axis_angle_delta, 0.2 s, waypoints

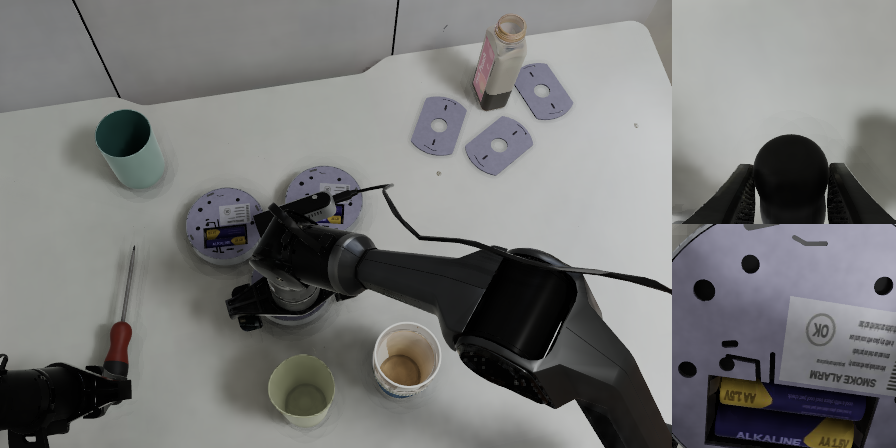R 294 12 25, 5 -1 -100, 12 -99 1, 97. L 223 249 56, 18 -42 -89, 21 90 -38, 29. Camera 7 18 941, 39 -7 -92, -19 -98 0

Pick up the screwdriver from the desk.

right position: 0.1 0.6 0.0; rotation: -0.01 -0.03 -1.00 11.2; gripper: 8.3
left position: 0.6 -0.2 0.8; rotation: -0.31 -0.69 -0.65 1.4; gripper: 0.9
